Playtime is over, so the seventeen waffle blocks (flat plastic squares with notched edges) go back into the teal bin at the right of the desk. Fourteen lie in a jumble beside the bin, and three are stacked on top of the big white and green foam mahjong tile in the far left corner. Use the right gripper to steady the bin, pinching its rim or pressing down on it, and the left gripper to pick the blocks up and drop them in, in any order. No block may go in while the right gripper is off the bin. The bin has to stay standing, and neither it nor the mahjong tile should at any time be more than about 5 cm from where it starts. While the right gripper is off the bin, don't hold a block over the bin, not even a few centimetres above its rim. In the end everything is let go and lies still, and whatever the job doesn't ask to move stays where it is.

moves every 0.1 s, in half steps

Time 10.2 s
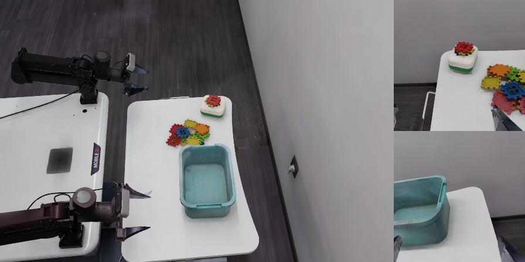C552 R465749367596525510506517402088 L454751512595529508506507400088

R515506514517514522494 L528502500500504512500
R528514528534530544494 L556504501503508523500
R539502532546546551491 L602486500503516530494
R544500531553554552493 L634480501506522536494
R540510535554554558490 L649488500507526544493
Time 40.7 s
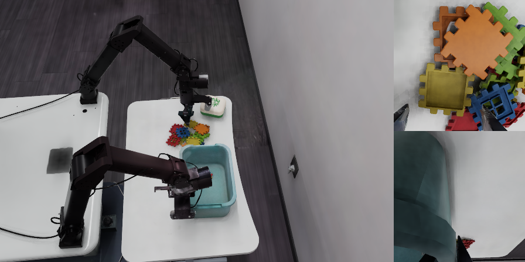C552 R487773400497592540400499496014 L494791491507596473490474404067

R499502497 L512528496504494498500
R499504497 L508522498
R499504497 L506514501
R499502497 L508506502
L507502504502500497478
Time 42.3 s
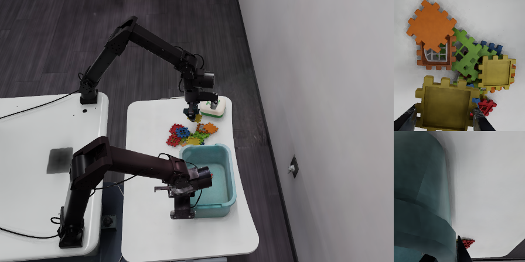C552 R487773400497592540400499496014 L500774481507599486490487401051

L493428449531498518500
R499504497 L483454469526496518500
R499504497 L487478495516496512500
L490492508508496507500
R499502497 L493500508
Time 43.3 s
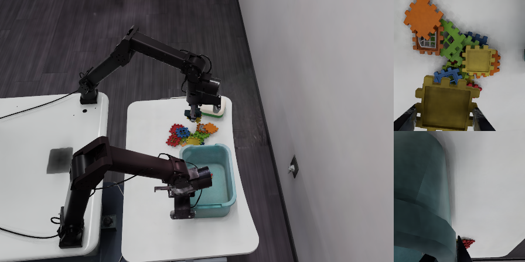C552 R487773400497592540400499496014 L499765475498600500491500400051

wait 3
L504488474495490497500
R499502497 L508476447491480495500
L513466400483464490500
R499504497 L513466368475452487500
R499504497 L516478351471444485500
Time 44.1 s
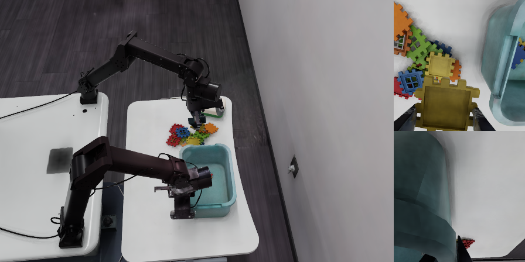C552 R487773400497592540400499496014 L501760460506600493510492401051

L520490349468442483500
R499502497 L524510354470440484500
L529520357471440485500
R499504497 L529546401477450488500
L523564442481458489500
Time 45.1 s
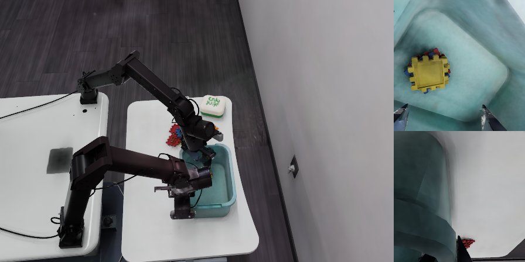C552 R487773400497592540400499496014 L507774426529593479558465427067

L505486496
R499502497 L505486496
R499502497 L505488496
R499504497 L503490495
L502496497
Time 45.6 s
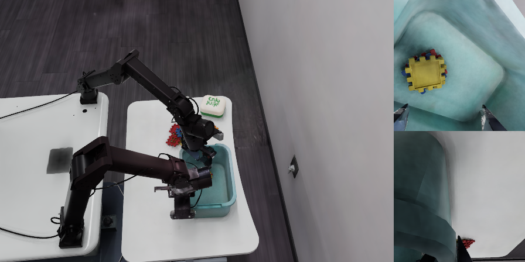C552 R487773400497592540400499496014 L508772425531593478558463427067

hold
hold
R499502497 L500472500500488507500
R499502497 L500448500502476513500
R499504497 L485444540499456518500
R499504497 L468462581498442522500
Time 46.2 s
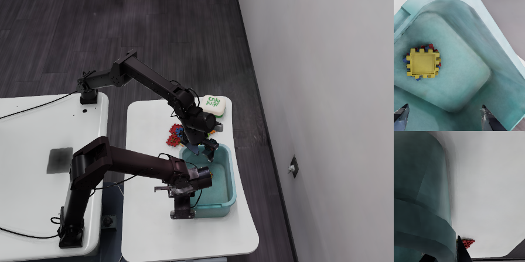C552 R487773400498592540400499496014 L507762427529594481572466439067

L466480615504434533500
L474494634507430539500
L462520642512430549500
L455520638513430552500
L461556600510450538500
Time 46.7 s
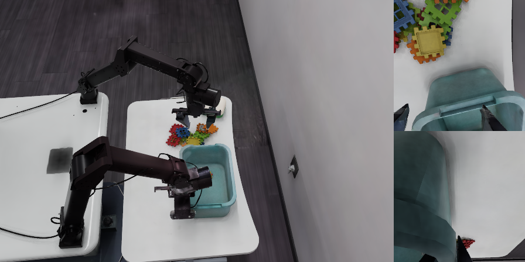C552 R487773400498592540400499496014 L501760458507600499599493485067

L466600568506470529500
L479602527501486514500
L497578505498494503500
L501550494
L498536496
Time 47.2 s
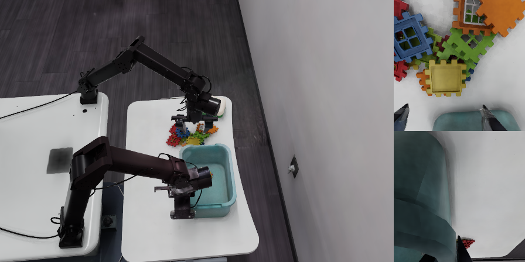C552 R487773400498592540400499496014 L499778464500600501600500495067

L491526499
L491518499500500507500
L491514499500500507500
R499502497 L488512500500500507500
L487510502500500507500
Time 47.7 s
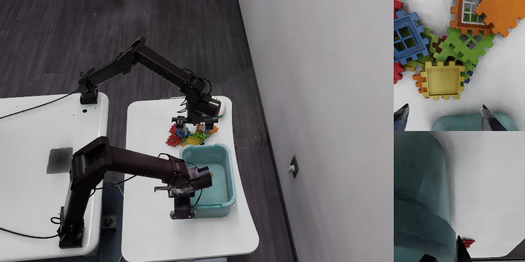C552 R487773400498592540400499496014 L499779464500600501600500495067

R499502497 L487510502500500507500
R499504497 L490510501
R499504497 L495506501
L497502501
hold
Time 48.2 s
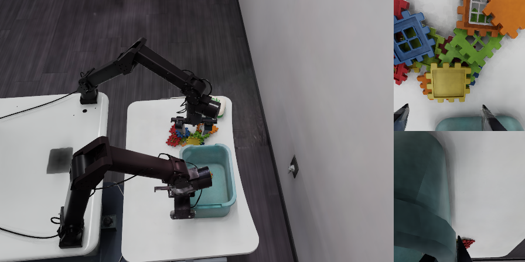C552 R487773400498592540400499496014 L497780464497600501600503495067

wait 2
L501520498500500507500
R499502497 L502540497500502516500
L497548498501502514500
L493542500500502507500
R499504497 L498528499
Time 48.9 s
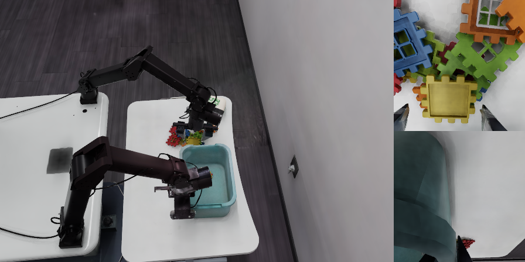C552 R487773400498592540400499496014 L497789464489599501599511495067

R499504497 L502522497
L501514498
R499502497 L501508498
L503504499500502500478
R499502497 L503502499500502500478
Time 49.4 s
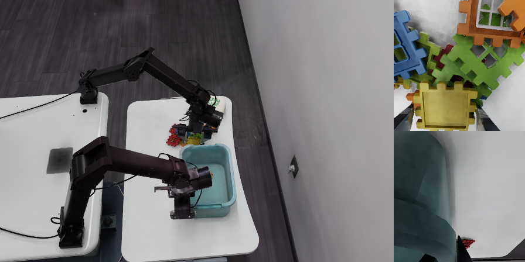C552 R487773400498592540400499496014 L497792464490599501599510495054

R499504497 L501502498500500500488
R499504497
R499502497
hold
L501468498500500500506
L502438497
R499502497 L501404491498528492500
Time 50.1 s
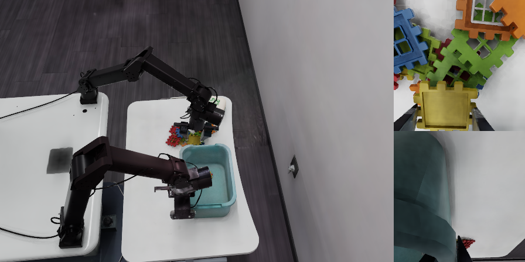C552 R487773400498592540400499496014 L498785463490599501599510492050

L501380487497554486500
R499504497 L506386482497566482500
R499504497 L504408489499566483500
L502450497501542491500
L502478501500520496500
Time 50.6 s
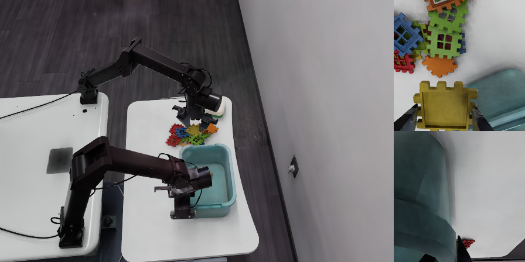C552 R487773400498592540400499496014 L499766459500600499589500454050

L500492504501506498500
L501494505
R499502497 L502492504
L502492504
L502494504
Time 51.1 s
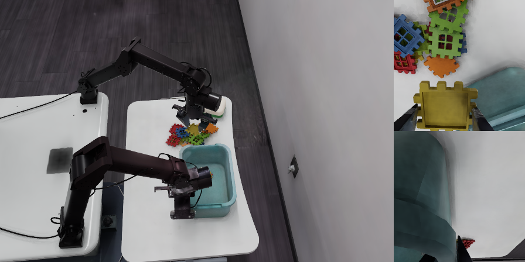C552 R487773400498592540400499496014 L498766460500600499588500453050

R499502497 L503496502
R499502497
R499502497
R499504497
R499502497 L507484476498508492500
L512470453495516485500
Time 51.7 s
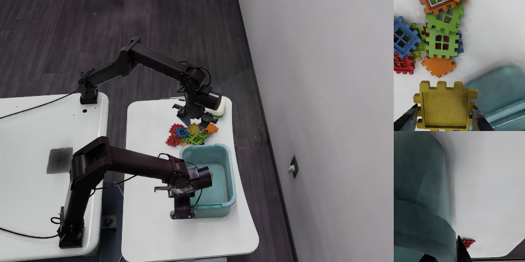C552 R487773400498592540400499496014 L500764458503600499587497450050

R499504497 L519464406489530472500
R499504497 L524466374483538462500
L530490360485544463500
L534514362490544471500
L529556408494536478500
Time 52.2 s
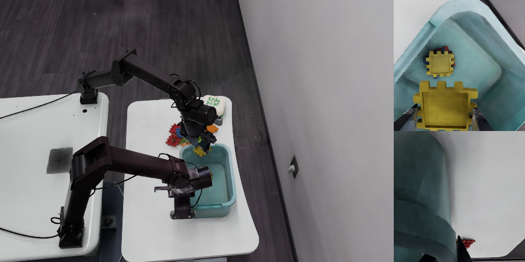C552 R487773400498592540400499496014 L506759431525595484566471430050

L517582452497528482500
L519558476494520483518
L522522483491512483518
L516498489493506489511
L506496490494504494500
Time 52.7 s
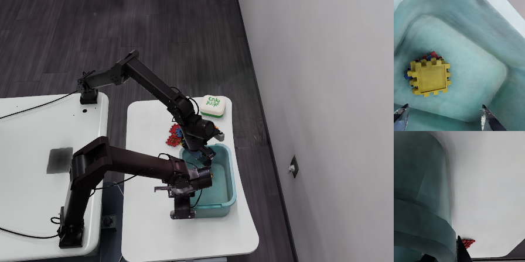C552 R487773400498592540400499496014 L508772426531593479552465422067

L501498494
R499502497 L501496494
L501498494
L501498494
R499502497 L502498497
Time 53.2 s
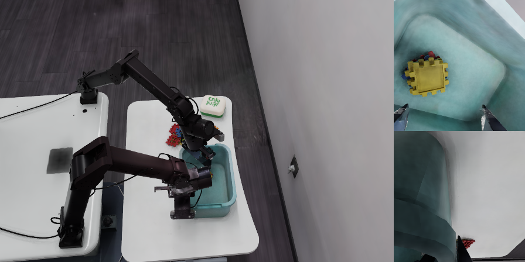C552 R487773400498592540400499496014 L508772425531592478551464422067

R499504497
R499502497
L499472502502502504500
R499502497 L498446503504506505500
R499502497 L479442548510510511500
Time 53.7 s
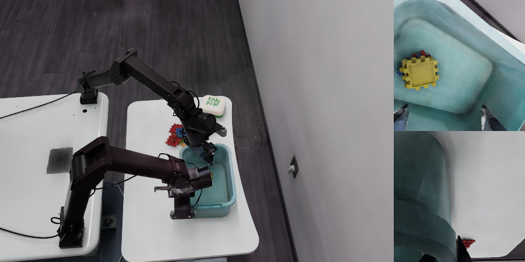C552 R487773400498592540400499496014 L509763425531592476549463421067

L456458590515514518500
R499502497 L446480622515514518500
R499502497 L450494631512516514500
L448508630512518514500
L449510625511518513500
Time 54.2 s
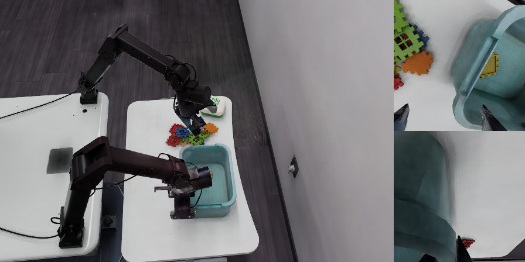C552 R487773400498592540400499496014 L497759454517597484544478413067

L450510624511518513500
R499504497 L450514626511518513500
R499502497 L456556602512518514500
L462592575512518514500
L481602533509518512500
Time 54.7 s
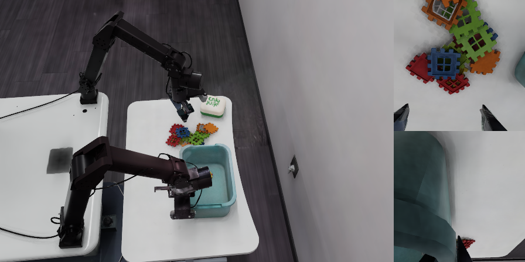C552 R487773400498592540400499496014 L487770478505599490535489407067

L497590510508514510500
L502564497506508506500
R499502497 L497546498504504505500
L497524501
L493516503
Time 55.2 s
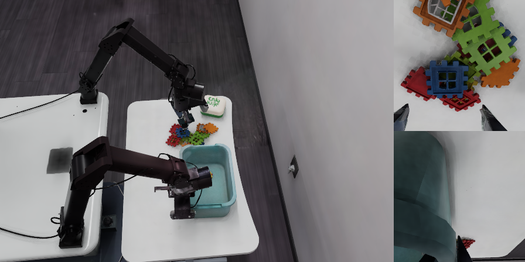C552 R487773400498592540400499496014 L487780478502600491530491405067

R499504497 L493510503
L493510503
L493510503
L493510503
L493508503
L495504501
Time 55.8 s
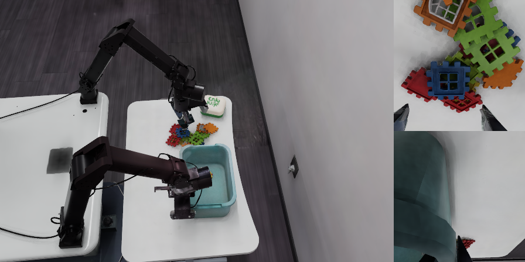C552 R487773400498592540400499496014 L487781478502600492530492405067

L495504501
L497502501
hold
hold
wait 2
L501520498503500499500
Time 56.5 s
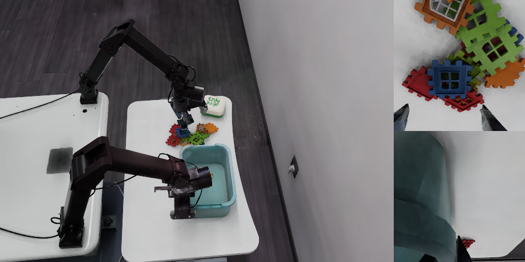C552 R487773400498592540400499496014 L487781479501600492530493405067

L500542496504500500500
L501550494
L503544495503500499500
L507532497
R499502497 L505524496
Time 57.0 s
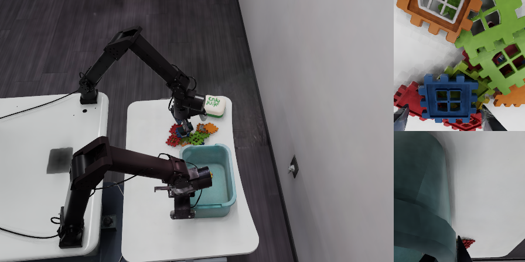C552 R487773400498592540400499496014 L486791478499600496529496404067

L504514498
R499504497 L504508498
L503504499501500498478
L503504499501500498478
L503502499500498500488
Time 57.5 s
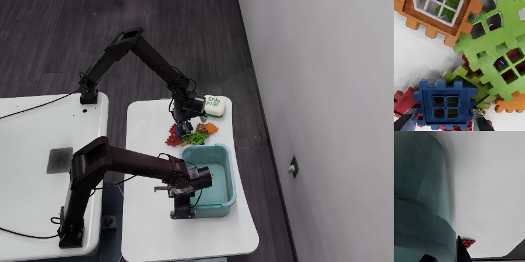C552 R487773400498592540400499496014 L486793478500600496529496404050

hold
hold
hold
L502470497500500500506
L502440497
L505394484503500499500
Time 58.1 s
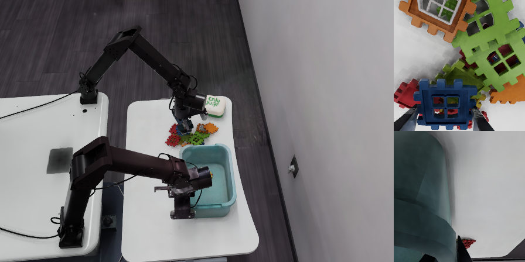C552 R487773400498592540400499496014 L487786477499600496529497404050

L511362474506500501500
L505380473508500502500
L497410482509498505500
L491456495506498506500
L492486502
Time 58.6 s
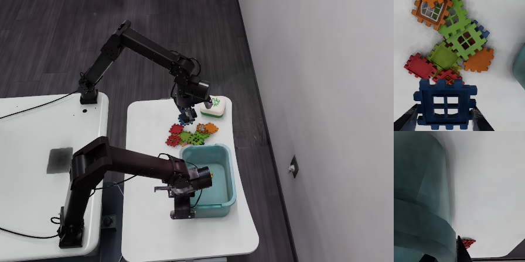C552 R487773400498592540400499496014 L490765471500600500529500404050

L492502505
L498500503
hold
hold
hold
